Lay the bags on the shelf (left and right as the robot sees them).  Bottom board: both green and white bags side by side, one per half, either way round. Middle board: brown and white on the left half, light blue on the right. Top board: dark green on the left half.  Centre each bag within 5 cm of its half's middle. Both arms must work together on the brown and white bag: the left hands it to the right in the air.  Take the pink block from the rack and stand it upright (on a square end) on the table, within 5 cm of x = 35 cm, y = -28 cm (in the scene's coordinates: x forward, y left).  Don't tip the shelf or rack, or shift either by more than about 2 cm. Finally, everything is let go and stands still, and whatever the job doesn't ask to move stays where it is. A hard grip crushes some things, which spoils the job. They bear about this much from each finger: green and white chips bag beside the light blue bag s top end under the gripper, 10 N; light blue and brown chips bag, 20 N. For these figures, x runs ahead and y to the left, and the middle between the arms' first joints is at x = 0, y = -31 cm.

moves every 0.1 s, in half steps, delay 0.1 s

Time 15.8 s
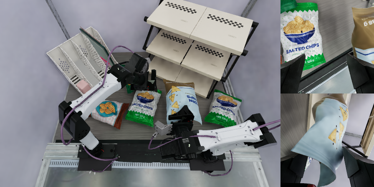C561 R546665319493535593501406535074 L508673353552579533585456472087

R503412546515500481490
R500424543513502491490
R498434539514504497490
R497438538514506502490
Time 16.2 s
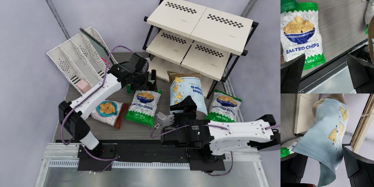C561 R550655326499534594492406534074 L508673353552579533585456472087

R491450527513504503490
R488458515512502505490
R486464507513500507490
R487468505511500508490
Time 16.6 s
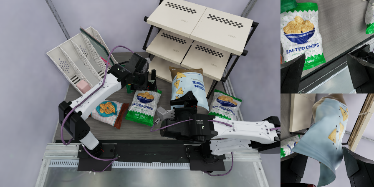C561 R550653329502534594490406534074 L508673353552579533585456472087

R487470505511500508490
R488470506511500508490
R487470505512500510490
R487472505512500510490
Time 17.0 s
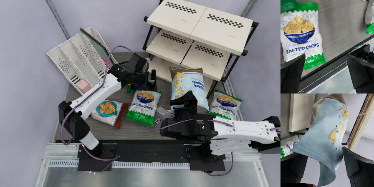C561 R550652329501534594489406534074 L508673353552579533585456472087

R489472505512502510490
R491472505512502510490
R491472505512502510490
R491472505512502510490
R491472505512502510490
R491472505512502510490
R491472505512502510490
